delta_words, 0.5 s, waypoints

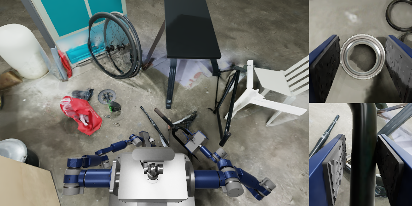R 259 1272 538, -46 39 80, 65 -46 60, 27. L 17 1552 541, 54 83 14, 24 1 -97, 41. Camera 1584, 1 85 53, 100 -2 0

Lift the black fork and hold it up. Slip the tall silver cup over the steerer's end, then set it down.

R tipaway 0 close 27 L left 2 down 7 near 3 tipnear 1 open 21
